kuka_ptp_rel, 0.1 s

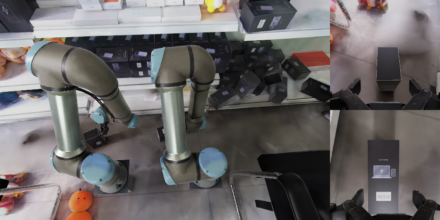R joints 95 -44 143 -190 -90 -100, 331 -70 151, 0 0 -100, -97 -26 0, 88. L joints 70 -58 142 -149 -64 44, 321 380 220, -21 55 -81, 94 35 0, 88. Camera -156 -36 1267, 49 -2 -87, -5 -100 -1

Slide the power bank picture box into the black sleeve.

R: PTP_REL {A1 0.12, A2 1.01, A3 -0.43, A4 -0.59, A5 0.00, A6 0.13}
L: PTP_REL {A1 0.54, A2 0.87, A3 -0.03, A4 -1.11, A5 0.23, A6 0.55}
